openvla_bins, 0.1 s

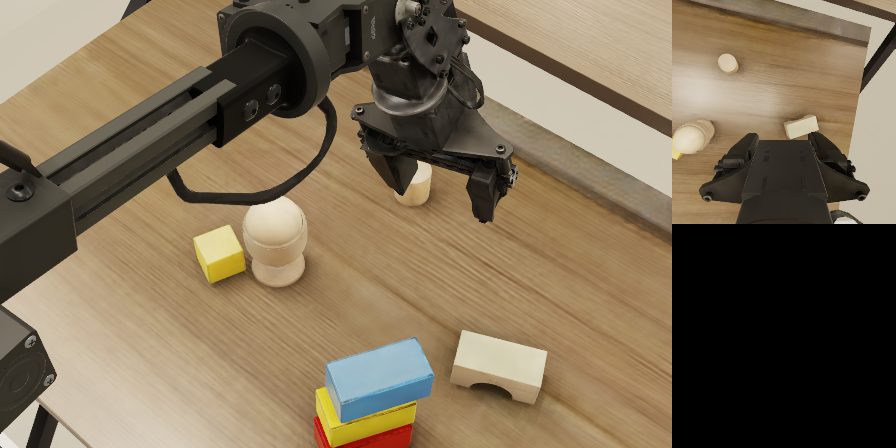R 67 -24 561, 29 50 82, 83 30 -47, 49. Camera 601, 0 -59 -80

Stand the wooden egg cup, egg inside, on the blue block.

110 128 136 125 117 128 255
